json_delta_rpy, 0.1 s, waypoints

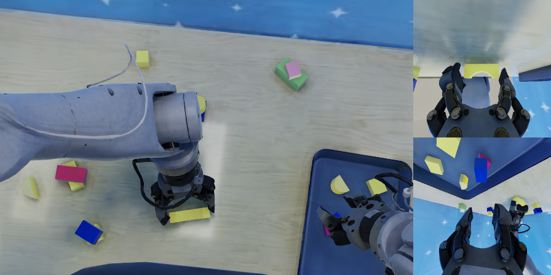R 312 -211 124, 29 31 -91, -74 67 0, 45. L 287 41 28, -46 -17 -87, 27 -96 4, 79. Camera 197 -4 1020, 23 3 -97, 14 -99 0

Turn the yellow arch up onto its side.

{"right": {"position": {"x": 0.1, "y": 0.3, "z": 0.1}, "rotation": {"roll": 0.1, "pitch": -0.2, "yaw": -0.4}}, "left": {"position": {"x": 13.9, "y": 1.9, "z": 18.0}, "rotation": {"roll": -0.7, "pitch": -25.9, "yaw": -11.0}, "grip": 0.48}}
